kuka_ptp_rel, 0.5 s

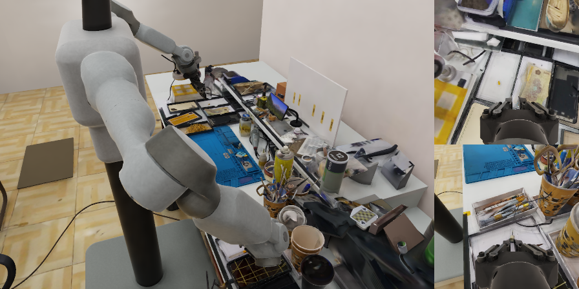R joints 25 7 -109 89 40 18 -37, 321 -337 32, 14 61 -78, 97 -23 0, 11. L joints -14 -9 78 -82 -107 31 -16, 459 579 81, 41 12 -91, 28 -96 0, 15. Camera 21 -927 852, 26 78 -57, 95 -32 -1

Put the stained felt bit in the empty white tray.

R: PTP_REL {A1 -2.04, A2 2.14, A3 -0.66, A4 -1.80, A5 0.86, A6 1.85, A7 1.97}
R: GRIP(5.9)
L: GRIP(16.3)
